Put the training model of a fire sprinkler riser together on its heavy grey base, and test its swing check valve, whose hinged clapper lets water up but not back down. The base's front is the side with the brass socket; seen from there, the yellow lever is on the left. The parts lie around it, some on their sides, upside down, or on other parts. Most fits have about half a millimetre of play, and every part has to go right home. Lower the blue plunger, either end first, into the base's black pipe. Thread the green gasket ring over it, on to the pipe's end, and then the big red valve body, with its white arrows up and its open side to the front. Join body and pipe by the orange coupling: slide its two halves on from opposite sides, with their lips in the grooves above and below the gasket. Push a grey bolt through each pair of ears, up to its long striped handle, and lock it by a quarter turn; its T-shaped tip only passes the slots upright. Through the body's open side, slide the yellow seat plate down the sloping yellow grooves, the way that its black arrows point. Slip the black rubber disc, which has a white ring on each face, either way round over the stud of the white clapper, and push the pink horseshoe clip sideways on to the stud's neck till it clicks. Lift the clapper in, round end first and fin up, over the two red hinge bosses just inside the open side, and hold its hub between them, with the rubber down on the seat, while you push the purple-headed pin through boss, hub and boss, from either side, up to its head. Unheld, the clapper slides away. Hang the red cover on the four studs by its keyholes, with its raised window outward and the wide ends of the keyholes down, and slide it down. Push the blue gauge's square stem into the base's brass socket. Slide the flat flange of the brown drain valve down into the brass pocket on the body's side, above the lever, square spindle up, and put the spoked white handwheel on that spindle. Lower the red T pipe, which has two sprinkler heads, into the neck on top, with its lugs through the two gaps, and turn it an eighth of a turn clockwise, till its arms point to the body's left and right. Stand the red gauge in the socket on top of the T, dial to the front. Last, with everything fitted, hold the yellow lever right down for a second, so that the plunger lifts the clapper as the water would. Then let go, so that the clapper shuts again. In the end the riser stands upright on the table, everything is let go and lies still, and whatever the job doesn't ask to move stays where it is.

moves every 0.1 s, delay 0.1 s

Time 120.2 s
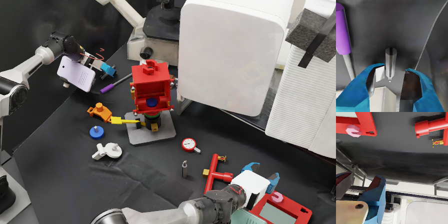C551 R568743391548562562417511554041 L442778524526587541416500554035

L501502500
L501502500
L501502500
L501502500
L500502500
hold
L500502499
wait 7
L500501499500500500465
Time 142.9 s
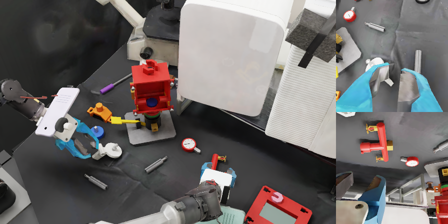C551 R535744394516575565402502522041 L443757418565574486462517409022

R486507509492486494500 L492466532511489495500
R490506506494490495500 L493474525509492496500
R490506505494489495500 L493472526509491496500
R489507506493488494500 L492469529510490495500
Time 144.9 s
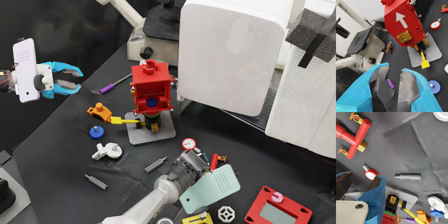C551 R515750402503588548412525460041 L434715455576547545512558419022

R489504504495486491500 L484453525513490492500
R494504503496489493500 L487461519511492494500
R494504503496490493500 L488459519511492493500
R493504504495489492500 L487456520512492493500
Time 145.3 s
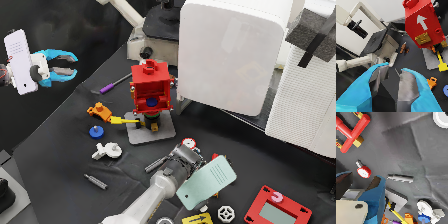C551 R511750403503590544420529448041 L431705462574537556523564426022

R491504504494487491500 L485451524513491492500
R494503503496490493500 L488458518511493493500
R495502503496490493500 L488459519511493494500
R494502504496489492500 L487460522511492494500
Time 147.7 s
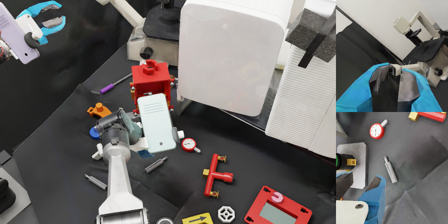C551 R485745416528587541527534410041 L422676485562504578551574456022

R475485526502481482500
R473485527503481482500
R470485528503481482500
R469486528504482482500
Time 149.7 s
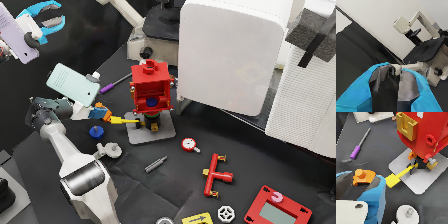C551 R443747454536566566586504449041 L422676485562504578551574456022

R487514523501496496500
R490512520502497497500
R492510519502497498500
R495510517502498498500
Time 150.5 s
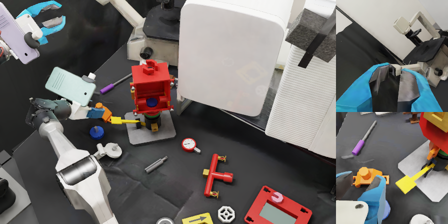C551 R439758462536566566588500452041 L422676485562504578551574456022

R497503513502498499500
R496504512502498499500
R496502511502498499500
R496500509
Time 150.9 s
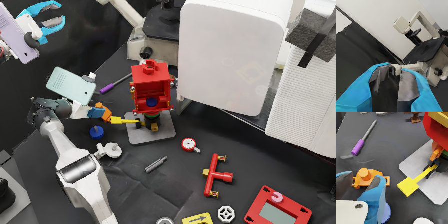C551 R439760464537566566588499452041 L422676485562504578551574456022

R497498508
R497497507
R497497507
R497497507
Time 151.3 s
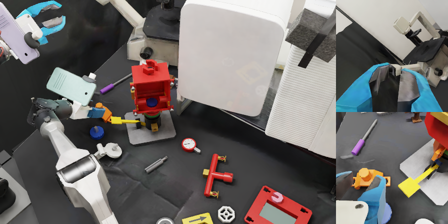C551 R439760464536566566588499452041 L422676485562504578551574456022

R498497506
R499498504
R501498502
hold
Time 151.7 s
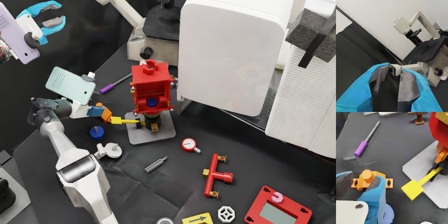C551 R438759465536565567588500453041 L422676485562504578551574456022

hold
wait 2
R502506504
R503510508
R503511508
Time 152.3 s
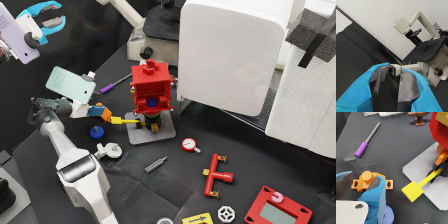C551 R439760467536565568589500454041 L422676485562504578551574456022

R502511508
R501508507
R500506507501499500500
R500506506
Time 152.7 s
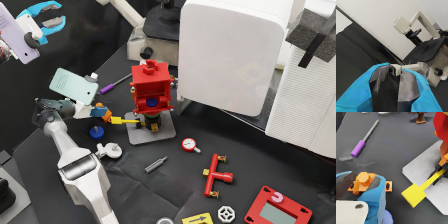C551 R440764468536565567589499454041 L422676485562504578551574456022

R501505506
R502508504
R502509504
R501506503
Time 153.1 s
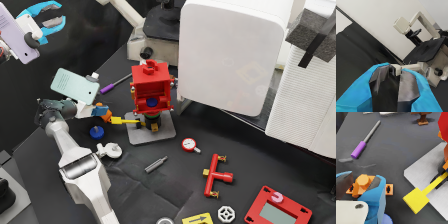C551 R440765470535564568589499455041 L422676485562504578551574456022

R500503501
hold
hold
hold
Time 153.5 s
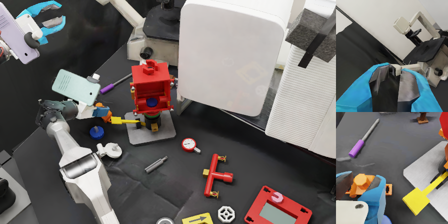C551 R441767471536564568589498455041 L422676485562504578551574456022

hold
hold
R499499501501500501460
R499499501501500501460
R500500500500500500474
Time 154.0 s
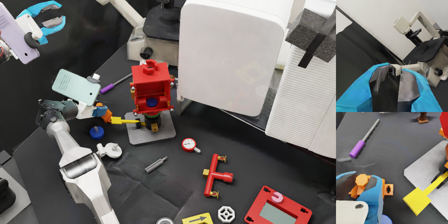C551 R440767471535564568589500454024 L422676485562504578551574456022

R501501499500500500480
R501501499500500499480
R501500499499500499480
R501486498
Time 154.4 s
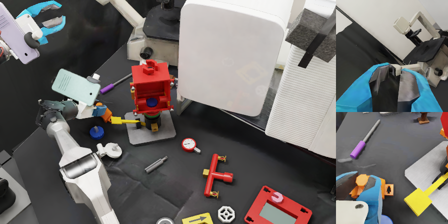C551 R440767471535564568589500454021 L422676485562504578551574456022

R501471498
R505454496500502502490
R511443492500505505490
R517434486502507510490
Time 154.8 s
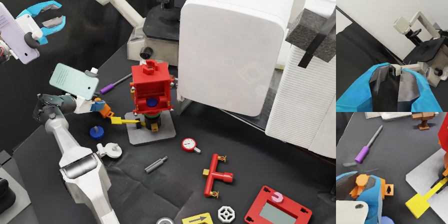C551 R440759471535564569589500455021 L422676485562504578551574456022

R521431481504509515490
R521439476506510519490
R520449473506511521490
R517463471505512522490
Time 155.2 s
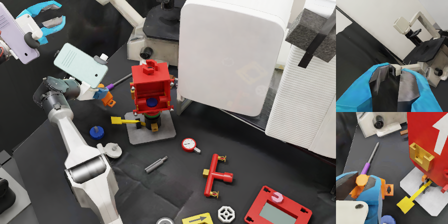C551 R448734464532565569582518445021 L422676485562504578551574456022

R512470473505512523490
R509475474504513523490
R508478475504513523490
R508482474503514523490
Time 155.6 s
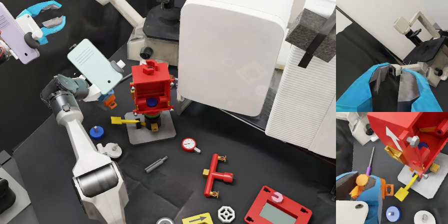C551 R453726455527568568566538435021 L422676485562504578551574456022

R509485474502514523490
R509488474501515523490
R510490474500515523490
R510493473500516522490
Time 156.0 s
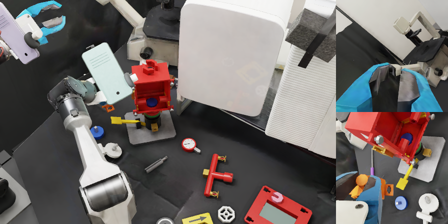C551 R456721448523571567547552428021 L422676485562504578551574456022

R510496473499517522490
R510499473498517522490
R510500474498517522490
R510501474498517521490
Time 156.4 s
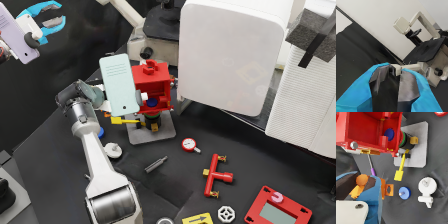C551 R461720439519576562517560422021 L422676485562504578551574456022

R510502475498517521490
R509503476497518521490
R509505477497518521490
R509506477497518520490
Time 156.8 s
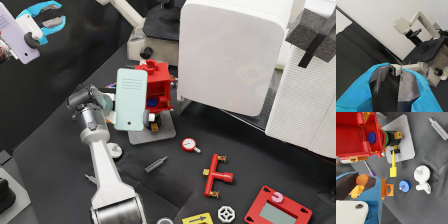C551 R464720433515580559492560421021 L422676485562504578551574456022

R508508478496518520490
R508509479497518520490
R508510480497518520490
R508511482499518521490
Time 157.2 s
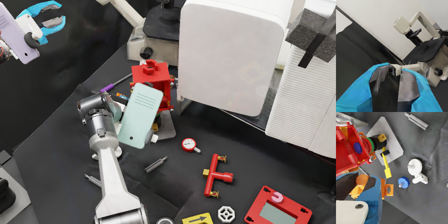C551 R470724424511584553461552424021 L422676485562504578551574456022

R507510485501517521490
R507510490503517521490
R506510493505516521490
R506511497505516522490
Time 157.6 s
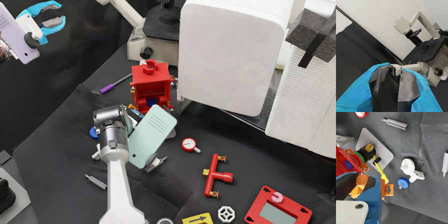C551 R474730418504586551437542435021 L422675485562504578551574456022

R507512499505517522490
R508514503505517521490
R508516505506517521490
R510519511506517521490
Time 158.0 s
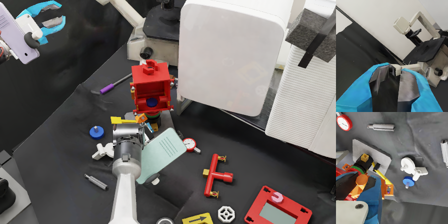C551 R479736416498585553420531449021 L422675485562504578551574456022

R512521516506517521490
R513521523506515519490
R513524529505513516490
R512524530504512514490
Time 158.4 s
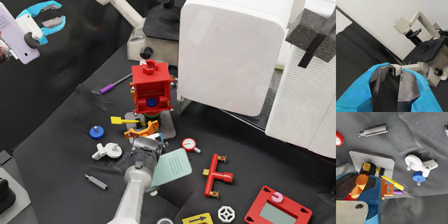C551 R484745419492581558407515466021 L422675485562504578551574456022

R512523532504510511490
R511520532504507509490
R510517531503505506490
R508514527503505505490
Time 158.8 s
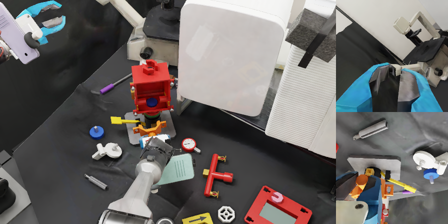C551 R488754427489579560403504476021 L422675485562504578551574456022

R507509523503504504490
R505501523503503503490
R502496522503502502490
R501494520503502501490
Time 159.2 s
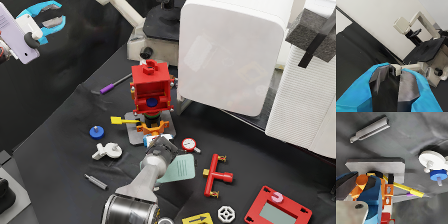C551 R489760432488579561402501479021 L422675485562504578551574456022

R499494518503502501490
R499495517503502501490
R498495516
R497496516
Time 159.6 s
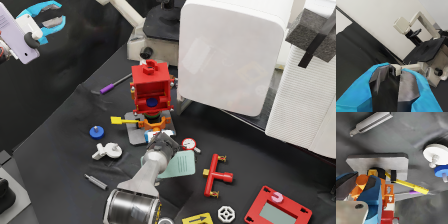C551 R490759436488578562402500481021 L422675485562504578551574456022

R498495513
R499495510
R499495508
R499496507
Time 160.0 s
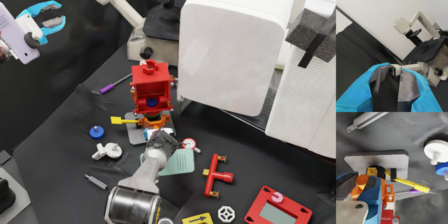C551 R490759438488578562402500481021 L422675485562504578551574456022

R499496507
R500496506
R500497504
R500499502
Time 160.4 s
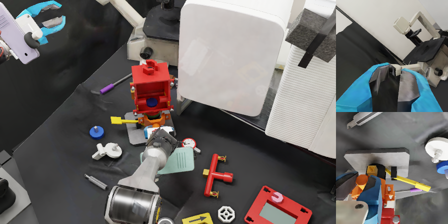C551 R490758439489577563402501481021 L422675485562504578551574456022

hold
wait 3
R498498501500499500490
R497497501501498500490
R497498502
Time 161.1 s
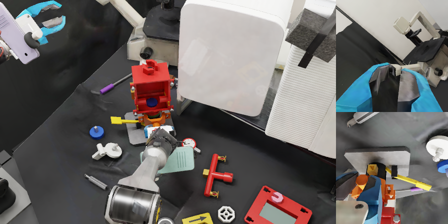C551 R490758440489577563402501481021 L422675485562504578551574456022

R497499501
R498500502
R498500504
R498499505
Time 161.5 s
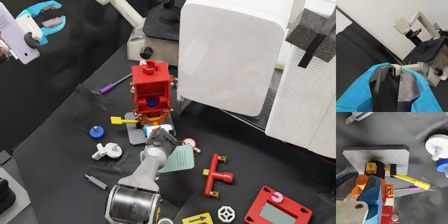C551 R489758441488576564402501480021 L422675485562504578551574456022

R499499505
R499500504
R500501502
R500500501
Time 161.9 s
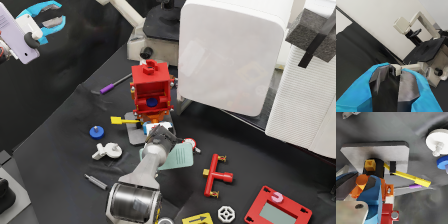C551 R488757443487576564402501480021 L422675485562504578551574456022

hold
hold
R499501499
R499502499
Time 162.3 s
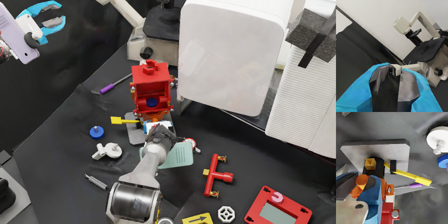C551 R489757444488575565402501480021 L422675485562504578551574456022

R499503499
R499503499
R499504499
R499503499
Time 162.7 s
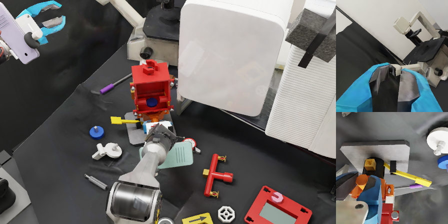C551 R489757444488576564402501480021 L422675485562504578551574456022

R500502500
R500501500
R499499500
hold
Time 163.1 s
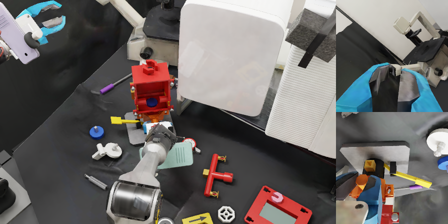C551 R489758444488576564402501480021 L422675485562504578551574456022

hold
R499499500
R499500500
R499499501
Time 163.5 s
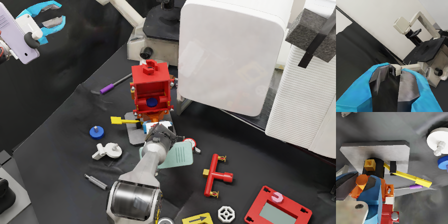C551 R488758444488576564402501480021 L422675485562504578551574456022

R499498501
hold
hold
R499500501
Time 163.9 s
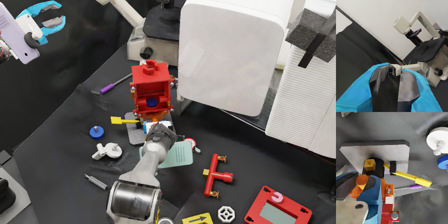C551 R488757444488576564402501480021 L422675485562504578551574456022

R499501501
R499501502
R500502502
R500502502
R499502502
R499501502
R499500503
R500499503
R501498502
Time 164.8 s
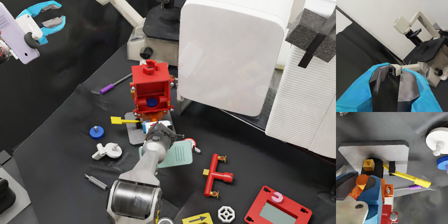C551 R488758444487576563402501479021 L422675485562504578551574456022

R501498501
R501499501
R501499502
R500499503
R500499504
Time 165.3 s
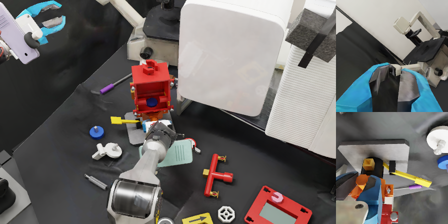C551 R488758445487576563402501479021 L422675485562504578551574456022

R500499504
R500498503
R500498502
R500498501
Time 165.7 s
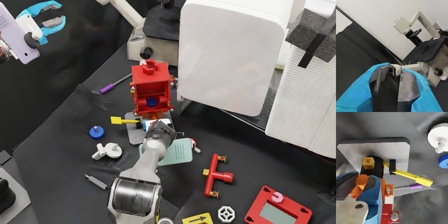C551 R488758446487576563402501480021 L422675485562504578551574456022

hold
hold
hold
L509512495497502499500
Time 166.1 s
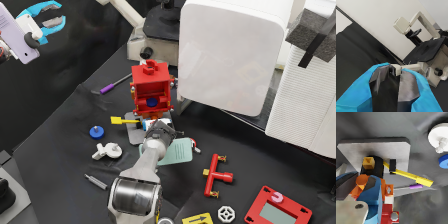C551 R488758446488576563402501480021 L422675485562504578551574456022

L517523489495503499500
L523533485493503499500
L515526490494502500500
L514526491493502500500
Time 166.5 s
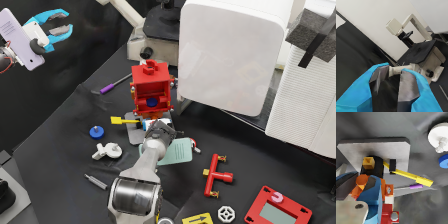C551 R488758446488576563402501480021 L428682481565507576550571450022

L516528488492503499500
L521535484489504498500
L514527489492502499500
L513527489491503499500
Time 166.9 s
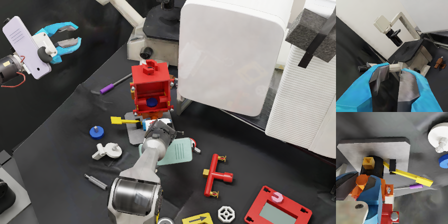C551 R488758446488576563402501480021 L434692476568515572548565442022

L515530488490504499500
L519537484488505499500
L516531487490504500500
L516534487488504499500
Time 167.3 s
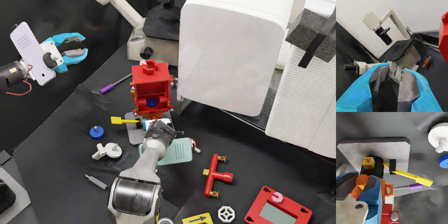C551 R488758446488576563402501480021 L439699472571520568547559434022

L517538487487505500500
L521545485484506500500
L517538488487505501500
L518540487487506501500
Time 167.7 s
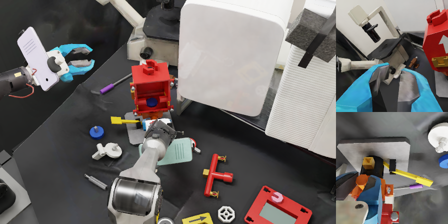C551 R488758446488576563402501480021 L443706469574525563545551427022

L520543486486506501500
L523547484484507501500
L524551483482507501500
L524551482482508501500
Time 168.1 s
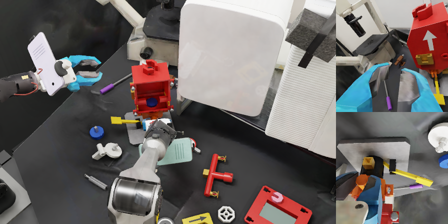C551 R488758446488576563402501480021 L449718464578534553540539417022

L523549482482508500500
L523548482483508500500
L523548484483508500500
L522547485483507500500
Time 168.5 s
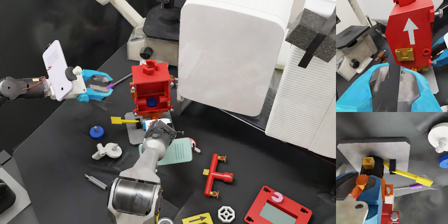C551 R488758446488576563402501480021 L457730458582541540533524409022

L523547486483507500500
L524547487483507499500
L523544489484507499500
L517534490487505499500
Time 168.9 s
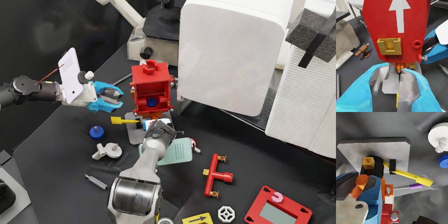C551 R488758446488576563402501480021 L465743455584547528526509404022

L516527493491504499500
L515522496493503500500
L515520497494503500500
L514517497495502500500
